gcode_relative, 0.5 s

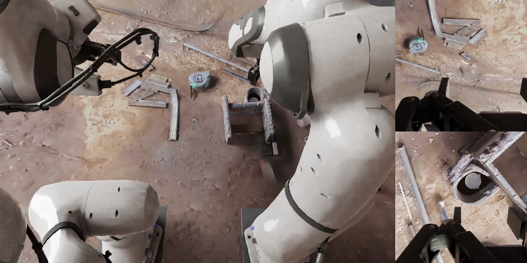R 522 -189 160, 1 2 -100, -76 65 1, 62. L 343 269 443, 47 -1 -88, 3 100 0, 89. Camera -114 -2 969, 45 3 -89, 3 -100 -2

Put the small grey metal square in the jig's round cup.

T1 G91 G1 X0.1 Y-0.1 Z-1.8 A0.3 B0.0 C0.1 S88.7
